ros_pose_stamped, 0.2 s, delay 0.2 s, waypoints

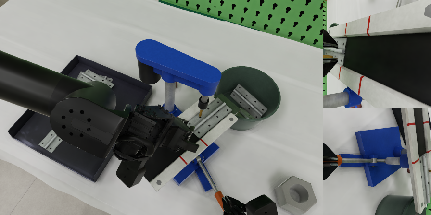R 406 -187 84, 50 59 -63, 77 -64 0, 0. L 499 -21 198, 61 -26 -75, 30 95 -9, 16. Camera 216 -96 772, 46 23 -86, 45 -89 0
right_pose: {position: {x: 0.4065, y: -0.1869, z: 0.0843}, orientation: {x: -0.817, y: -0.382, z: -0.392, w: 0.181}}
right_gripper: {position: 0.0000}
left_pose: {position: {x: 0.4989, y: -0.0215, z: 0.1979}, orientation: {x: 0.125, y: 0.927, z: -0.092, w: 0.341}}
left_gripper: {position: 0.0163}

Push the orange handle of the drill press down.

right_pose: {position: {x: 0.4080, y: -0.1821, z: 0.1263}, orientation: {x: -0.820, y: -0.383, z: -0.384, w: 0.182}}
left_pose: {position: {x: 0.4552, y: 0.0044, z: 0.2154}, orientation: {x: 0.033, y: 0.932, z: -0.131, w: 0.337}}
left_gripper: {position: 0.0176}
